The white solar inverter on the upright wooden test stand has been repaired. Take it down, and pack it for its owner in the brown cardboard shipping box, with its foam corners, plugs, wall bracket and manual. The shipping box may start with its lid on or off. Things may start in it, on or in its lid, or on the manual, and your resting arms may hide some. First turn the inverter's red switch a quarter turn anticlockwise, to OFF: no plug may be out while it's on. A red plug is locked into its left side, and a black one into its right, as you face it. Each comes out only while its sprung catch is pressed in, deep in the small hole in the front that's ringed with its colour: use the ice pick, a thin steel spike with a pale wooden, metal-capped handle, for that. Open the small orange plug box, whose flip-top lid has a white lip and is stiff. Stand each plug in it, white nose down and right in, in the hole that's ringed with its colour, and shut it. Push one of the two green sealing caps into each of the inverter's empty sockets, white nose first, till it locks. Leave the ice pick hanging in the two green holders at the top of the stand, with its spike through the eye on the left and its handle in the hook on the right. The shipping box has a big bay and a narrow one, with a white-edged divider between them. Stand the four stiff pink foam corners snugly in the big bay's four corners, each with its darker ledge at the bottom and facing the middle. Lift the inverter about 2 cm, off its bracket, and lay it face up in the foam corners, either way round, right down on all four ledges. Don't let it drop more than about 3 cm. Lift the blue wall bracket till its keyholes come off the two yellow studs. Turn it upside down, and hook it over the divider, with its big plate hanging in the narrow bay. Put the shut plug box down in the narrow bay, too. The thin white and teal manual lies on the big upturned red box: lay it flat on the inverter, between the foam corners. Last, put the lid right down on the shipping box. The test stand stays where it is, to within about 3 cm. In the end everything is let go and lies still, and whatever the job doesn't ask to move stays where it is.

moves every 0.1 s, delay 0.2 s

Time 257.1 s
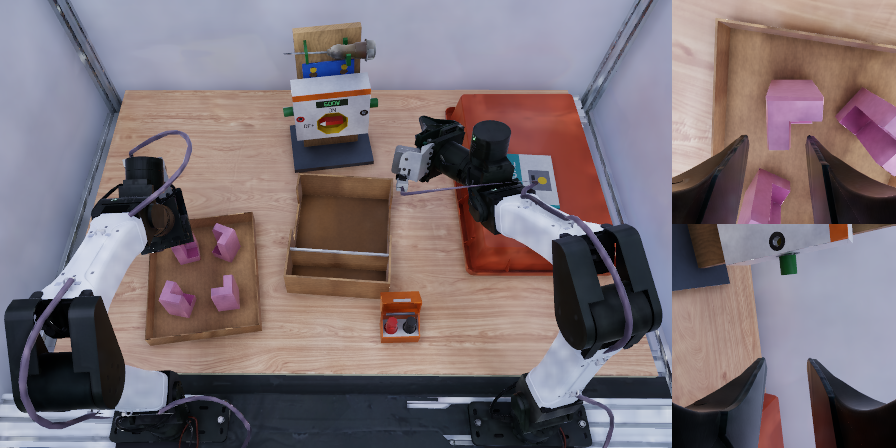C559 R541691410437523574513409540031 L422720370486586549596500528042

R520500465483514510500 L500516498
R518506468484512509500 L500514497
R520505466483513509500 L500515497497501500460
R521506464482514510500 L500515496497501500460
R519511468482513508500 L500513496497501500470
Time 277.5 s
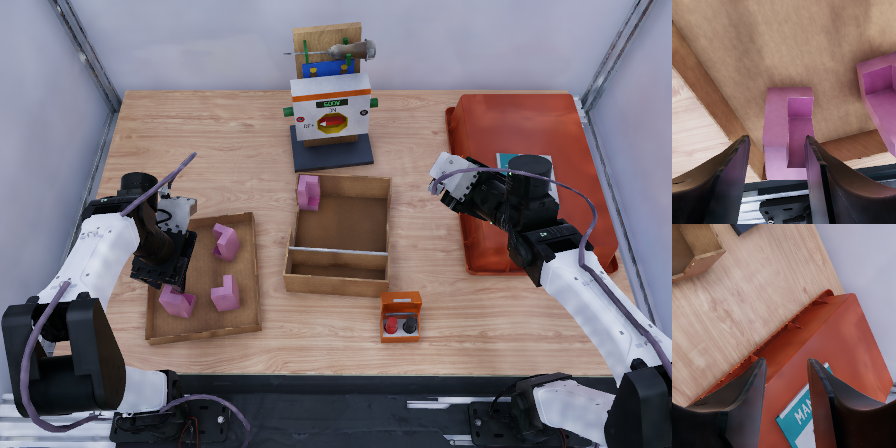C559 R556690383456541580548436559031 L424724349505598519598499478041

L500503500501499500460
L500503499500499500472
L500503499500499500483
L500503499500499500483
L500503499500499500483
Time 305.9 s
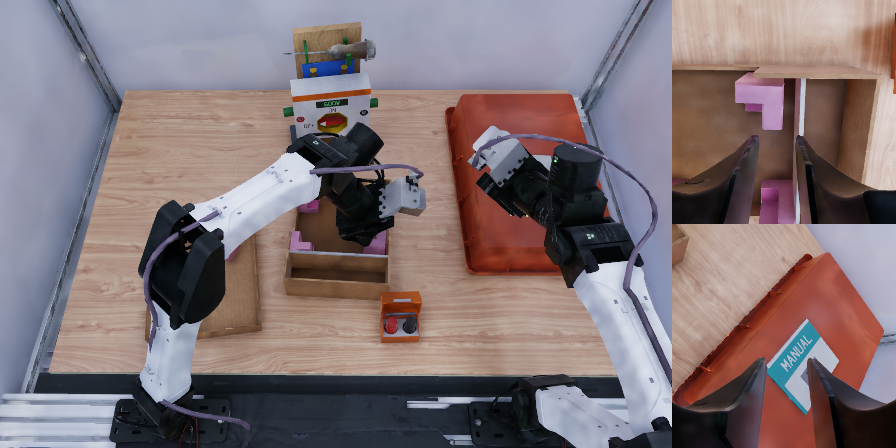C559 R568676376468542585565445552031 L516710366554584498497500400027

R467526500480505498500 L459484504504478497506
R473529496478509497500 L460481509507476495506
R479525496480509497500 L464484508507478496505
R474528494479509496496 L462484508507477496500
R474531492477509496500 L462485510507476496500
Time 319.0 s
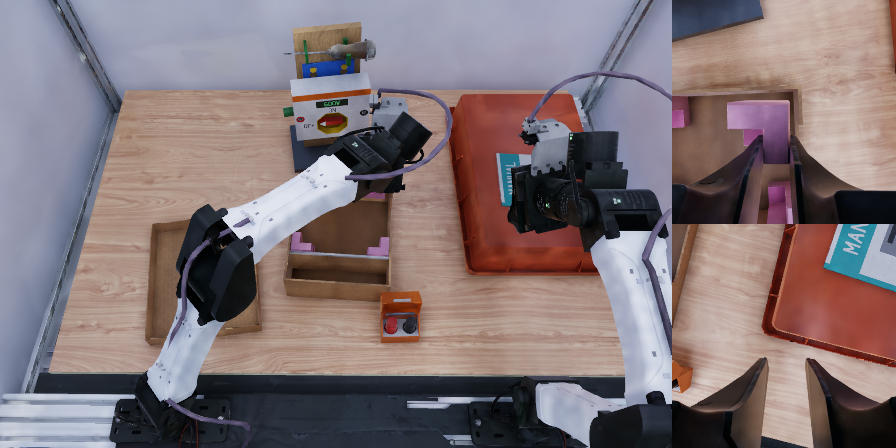C559 R577684362483574565597502524028 L523703394510570571599498488017

R501499513504498500500 L494499500500497503490
R500499513504498500500 L493498500501497503490
R500499513504498500500 L494498500501497503490
R501499513504498499500 L494499500501497503490
R501499512503499499500 L496499500
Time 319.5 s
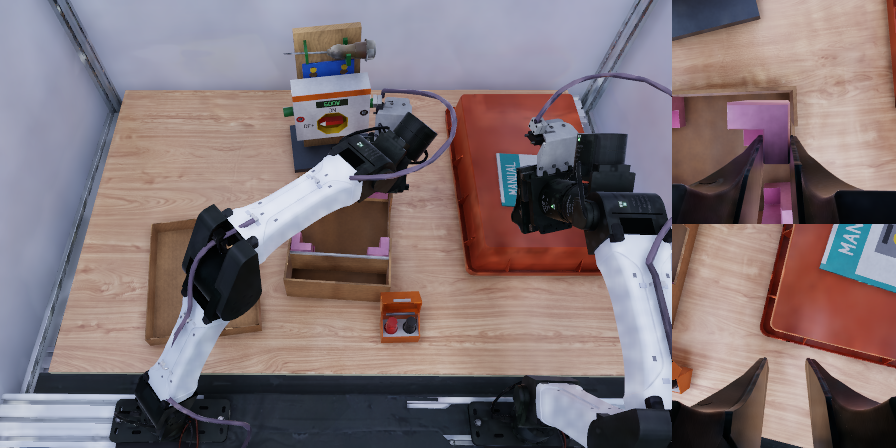C559 R577684362482573566597502524028 L523703395509569571599499489017

R501500510 L498499500
R501502506
R501501503
hold
hold
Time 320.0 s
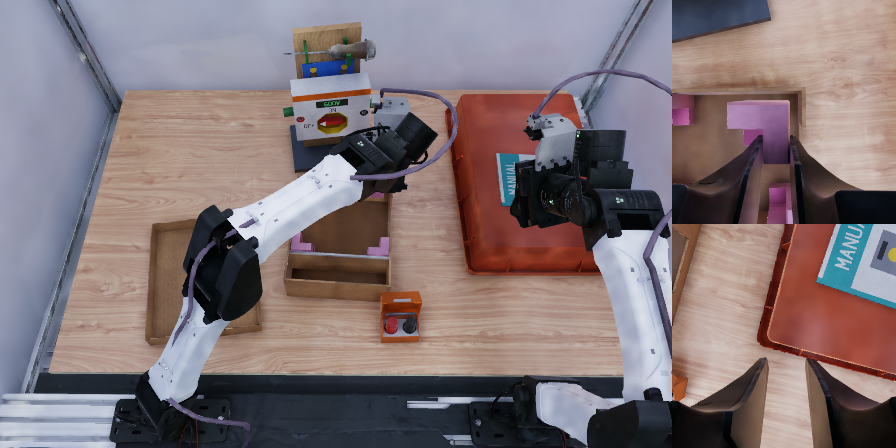C559 R577684365482571568597500525028 L522702395506569572600501492017

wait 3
L500507500
L500514501499500499490
L500522501
L500528501
L501535502
L503538504500500497490
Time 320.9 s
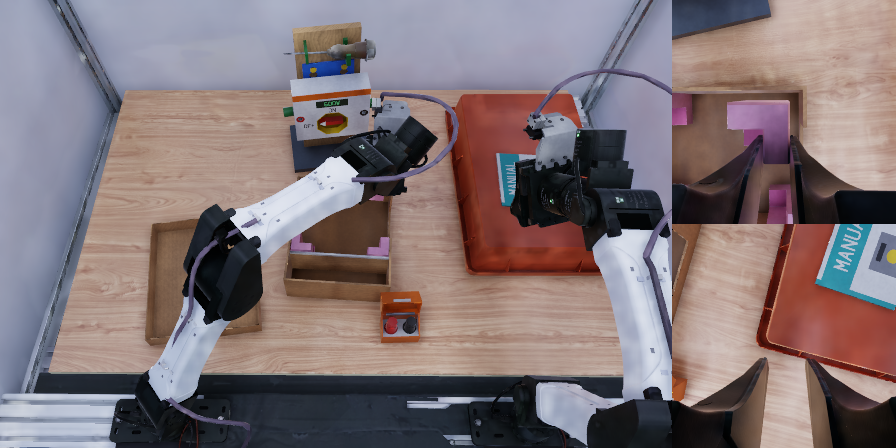C559 R577684365482571568597500525028 L522707394505570571600502492017

L505538505501500496490
L506537506501500496490
L506532506501501496490
L505527506501501497490
L503518504501501497514
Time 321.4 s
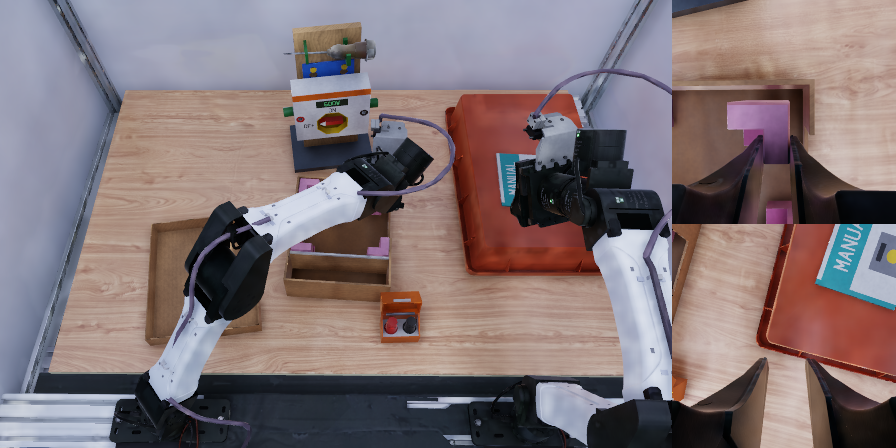C559 R577684365482571568597500525028 L522719395505570571600502492018

L502511503500501497510
L500507502500501498509
L499507501
L499507501
L499507501
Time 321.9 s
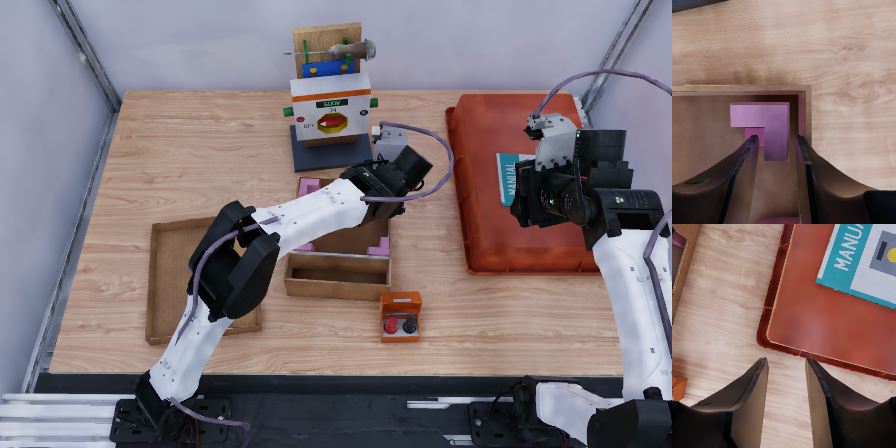C559 R577684365482571568597501525028 L523722396506569572600500492027

L499500500
L499491499
L499475499
L499461499
L496459500500508500500
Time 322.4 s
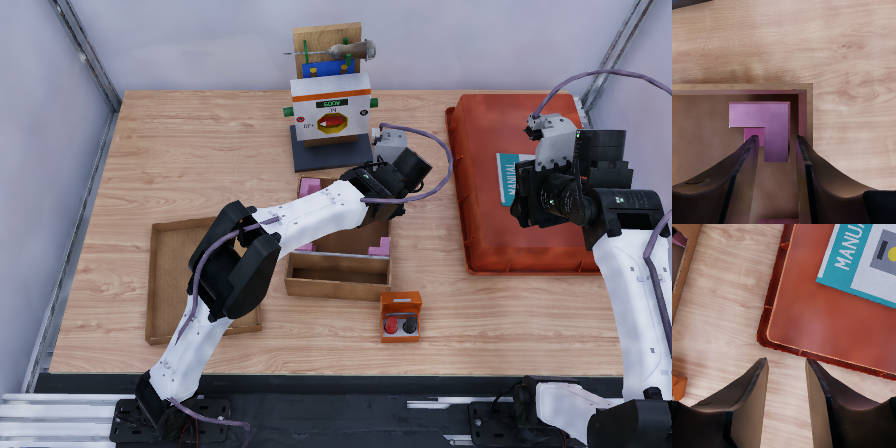C559 R577684365482571568597501525028 L524723395507569572600500491027

L492463500501515499500
L486474497501522500500
L484475498502526499500
L490471501505529497500
L496469501506532496500
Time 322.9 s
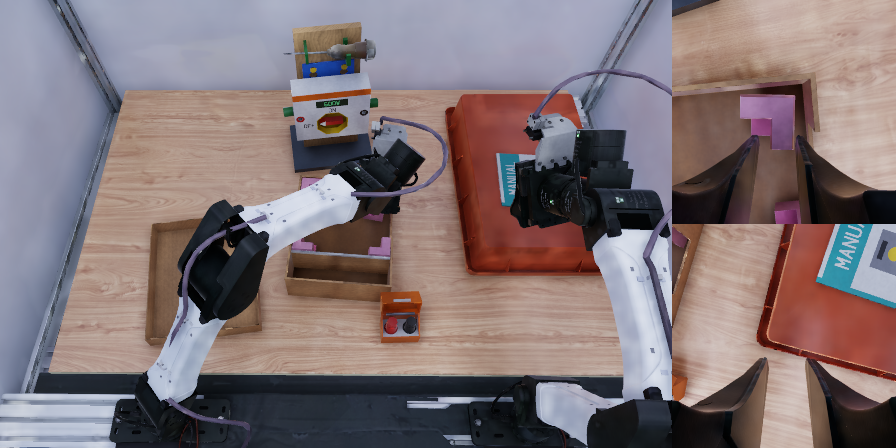C559 R577684365482571568597501525028 L520720394515573567597501477027

L498471500506533496500
L498472499506534496500
L497473498507534496495
L496474497507534496495
L499482496506530496500
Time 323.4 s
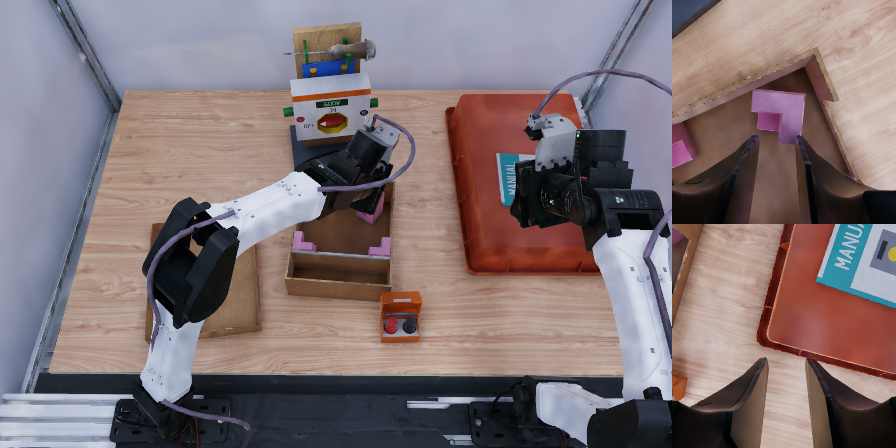C559 R577684365482571568597501525028 L516718393538572558584500446026

L501491497506526496500
L503507497505518496500
L504519498505512496500
L505515500505507496500
L506518504505505496500
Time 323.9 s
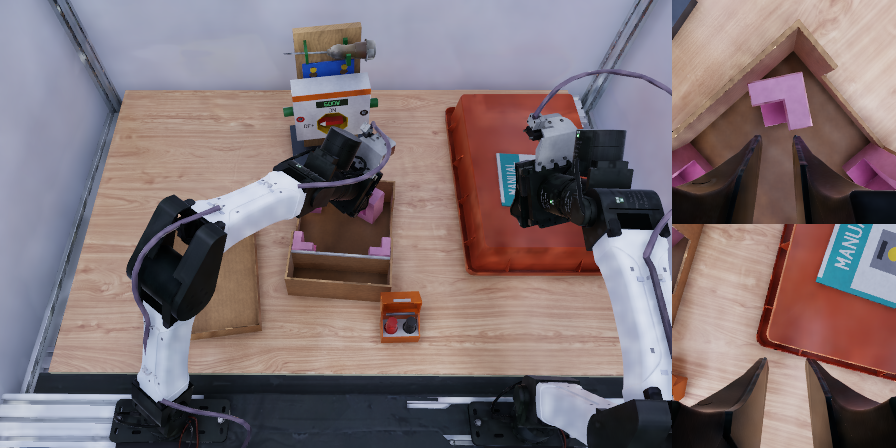C559 R577684365482571568597501525028 L514722391552571548568499427023

L506521506504503496500
L505526505503503497500
L503526504501502498500
L503520504502502498500
L504508505503502497500
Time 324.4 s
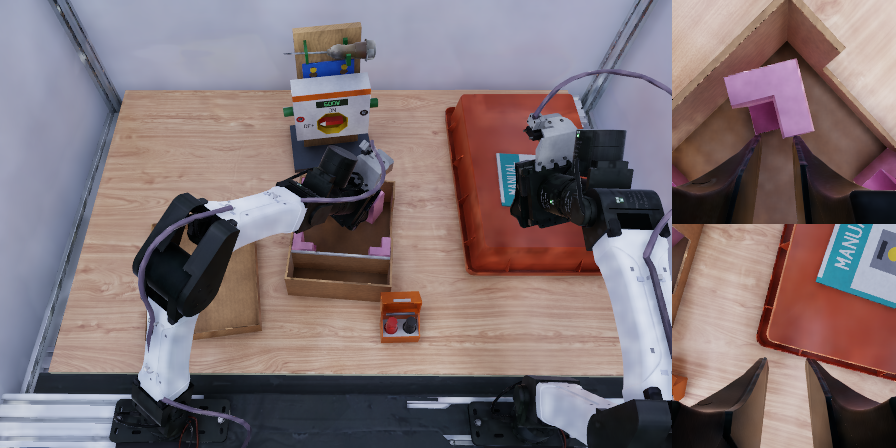C559 R577684365482571568597501525028 L515733391554569548566500425023

L503501504502502497500
L503497504502502498500
L502497503
L505498505
L509498506
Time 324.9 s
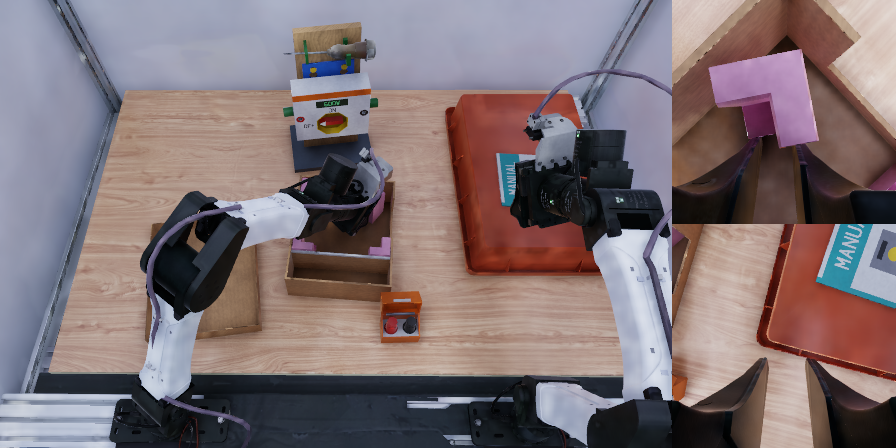C559 R577684365482571568597501525028 L515735392555568549566500425023

L509498506
L512495508
L512495507
L513495507
L510495506
